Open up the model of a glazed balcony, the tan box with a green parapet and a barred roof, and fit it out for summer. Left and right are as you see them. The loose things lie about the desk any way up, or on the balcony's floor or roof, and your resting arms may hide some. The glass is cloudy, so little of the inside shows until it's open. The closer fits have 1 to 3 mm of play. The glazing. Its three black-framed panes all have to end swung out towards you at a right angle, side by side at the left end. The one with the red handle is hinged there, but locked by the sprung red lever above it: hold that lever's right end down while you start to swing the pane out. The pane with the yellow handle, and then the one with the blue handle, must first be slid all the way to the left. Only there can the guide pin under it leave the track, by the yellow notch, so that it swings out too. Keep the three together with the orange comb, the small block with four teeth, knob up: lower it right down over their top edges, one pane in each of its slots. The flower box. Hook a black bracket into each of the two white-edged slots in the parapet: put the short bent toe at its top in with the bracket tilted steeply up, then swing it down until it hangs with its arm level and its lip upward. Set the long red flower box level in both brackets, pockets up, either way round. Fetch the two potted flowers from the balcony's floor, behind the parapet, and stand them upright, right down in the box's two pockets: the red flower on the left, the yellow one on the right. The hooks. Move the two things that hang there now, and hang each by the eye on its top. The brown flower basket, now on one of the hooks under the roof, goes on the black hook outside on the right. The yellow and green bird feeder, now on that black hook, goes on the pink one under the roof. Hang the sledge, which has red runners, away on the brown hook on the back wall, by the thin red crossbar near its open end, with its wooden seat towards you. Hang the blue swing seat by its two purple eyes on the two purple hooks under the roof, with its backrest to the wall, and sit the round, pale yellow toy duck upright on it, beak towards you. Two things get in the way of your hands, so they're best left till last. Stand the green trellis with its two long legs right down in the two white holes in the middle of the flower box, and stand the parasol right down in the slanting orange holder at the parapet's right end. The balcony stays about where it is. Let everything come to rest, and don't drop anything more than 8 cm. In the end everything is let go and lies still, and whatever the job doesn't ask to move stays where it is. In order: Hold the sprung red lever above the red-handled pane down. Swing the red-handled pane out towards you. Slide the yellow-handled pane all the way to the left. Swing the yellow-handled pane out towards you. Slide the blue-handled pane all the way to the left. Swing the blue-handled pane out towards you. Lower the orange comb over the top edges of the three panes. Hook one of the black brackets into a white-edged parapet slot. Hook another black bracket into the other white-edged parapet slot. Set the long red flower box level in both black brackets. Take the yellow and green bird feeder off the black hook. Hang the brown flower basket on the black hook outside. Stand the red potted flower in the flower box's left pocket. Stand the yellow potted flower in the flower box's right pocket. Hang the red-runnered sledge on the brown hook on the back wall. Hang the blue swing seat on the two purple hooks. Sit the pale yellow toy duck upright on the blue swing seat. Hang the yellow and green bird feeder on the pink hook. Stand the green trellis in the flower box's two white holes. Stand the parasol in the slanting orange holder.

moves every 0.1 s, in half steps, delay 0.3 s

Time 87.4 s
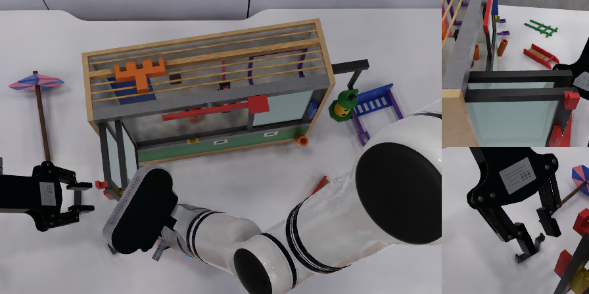C572 R470683283444579526542500591055e534567271 L455675287566574512518500402026e389580237

R555492508498508498500
R562492523498514498500
R567492534500520498500
R570492538498524498500
R566492538498526498500
